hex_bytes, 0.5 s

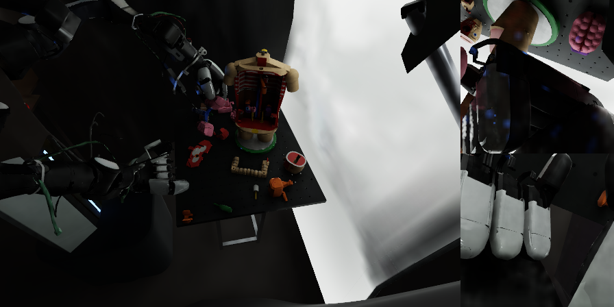R -140 542 357, 68 65 -34, 30 -67 -68, 31, tips 51 107 75, 54 51 79, 28 80 14, 41 79 -2, 54 79 -14. L -49 446 612, 62 2 -78, 50 76 42, 39, tips 38 -107 75, 38 -41 77, 23 -73 15, 37 -72 0, 52 -72 -12. Camera 630, -1 76 65, 100 2 0

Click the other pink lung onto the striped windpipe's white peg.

8906536B2B536199E9B3F800800800800800800800800800800800800800800800800800800800800800C58800800800800800800800800800800800800800800800
